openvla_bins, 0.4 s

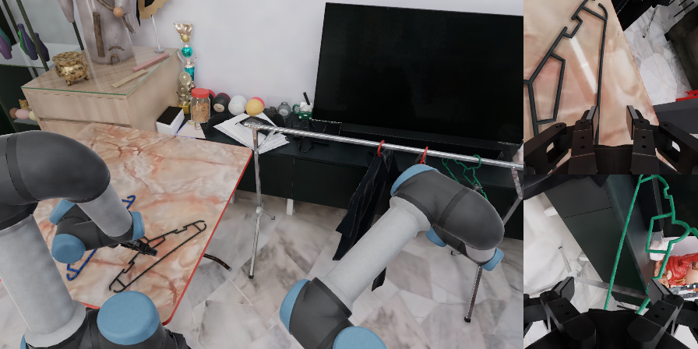R 802 103 1369, 58 3 82, 48 -82 -31, 85. L -361 245 1127, 67 50 54, 65 -6 -76, 33. Camera 1710, 0 -76 -65

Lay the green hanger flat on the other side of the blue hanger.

136 129 138 138 137 123 135 128 128 128 128 128 128 100
